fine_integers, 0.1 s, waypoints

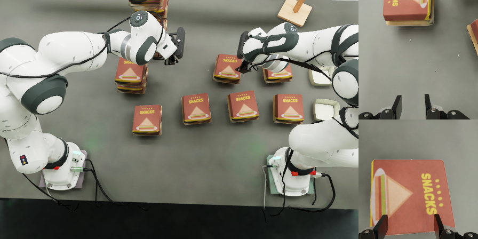R 464 -295 125, 15 35 -92, 98 -20 8, 64. L 447 14 195, 15 -35 -92, -98 7 -19, 34. Camera -222 -20 1242, 33 1 -94, 3 -100 0
46445,-29529,12529,-22509,-18577,-5129,6441,44739,1438,19493,19867,-22045,5587,3402

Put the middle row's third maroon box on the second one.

46548,-34037,12907,-22659,-18564,-5134,6420,47516,-4627,16424,20412,-22623,6119,3445
